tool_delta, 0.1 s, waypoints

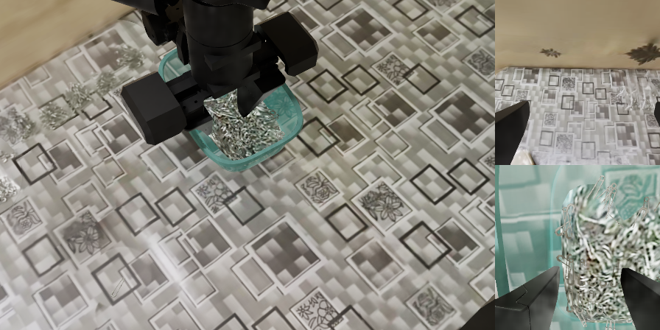R -25 515 319, -1 100 -3, 85 2 52, 40. L -309 251 30, -49 63 60, 77 -1 64, 86. Camera 540, 0 89 45, 100 0 0

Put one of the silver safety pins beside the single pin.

R500500502500500500501 L500500500500500500500
